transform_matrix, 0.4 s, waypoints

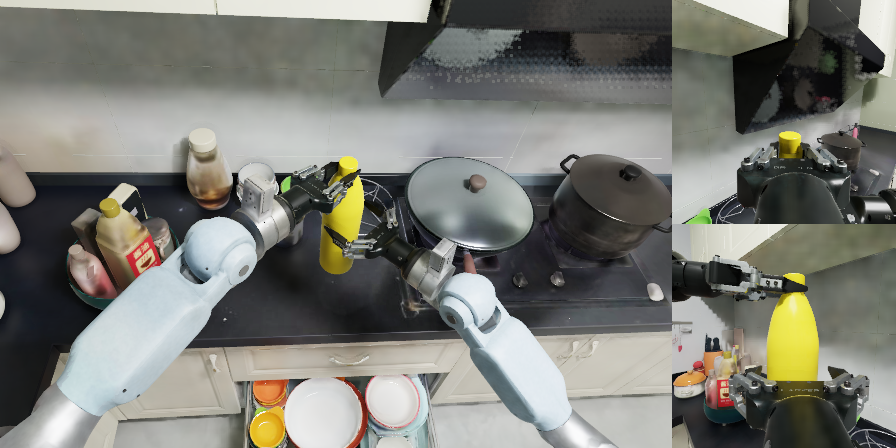R 603 -97 389, 71 70 -1, 70 -71 0, 104. L 604 -103 508, 71 -70 -11, -70 -71 0, 31. Camera 1 2 1070, 64 -10 -76, -6 -100 7
right matrix: 0.002 0.701 0.713 0.603 0.008 -0.713 0.701 -0.097 1.000 0.004 -0.007 0.389; gripper: 0.104
left matrix: 0.076 -0.701 0.709 0.604 -0.075 -0.713 -0.697 -0.103 0.994 0.000 -0.107 0.508; gripper: 0.031

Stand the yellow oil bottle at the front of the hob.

right matrix: 0.003 0.701 0.713 0.607 0.007 -0.713 0.701 -0.093 1.000 0.003 -0.007 0.391
left matrix: 0.064 -0.701 0.710 0.596 -0.064 -0.713 -0.698 -0.106 0.996 -0.001 -0.091 0.515; gripper: 0.000
